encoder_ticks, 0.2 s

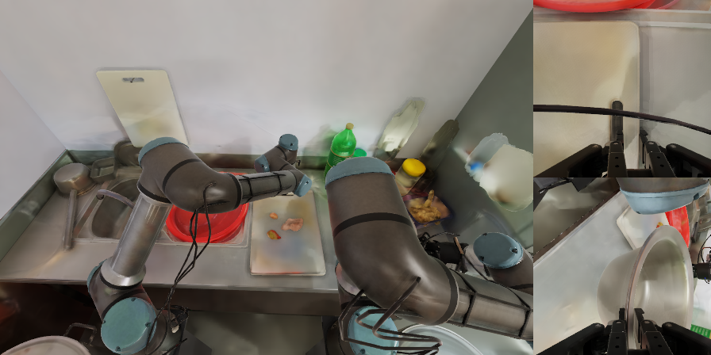R joints -1 -105 130 -79 -61 -56, 260 -497 176, 50 51 -70, 50 49 72, 14. L joints 45 -48 80 -122 -90 44, 601 -105 22, 0 0 -100, 100 3 0, 21. Camera -111 -42 928, 66 2 -75, 3 -100 1
2034,855,3532,1148,1359,1411,14,2563,1502,2960,659,1022,2543,21

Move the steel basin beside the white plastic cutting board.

2034,851,3526,1157,1359,1410,0,2563,1502,2960,659,1022,2543,0
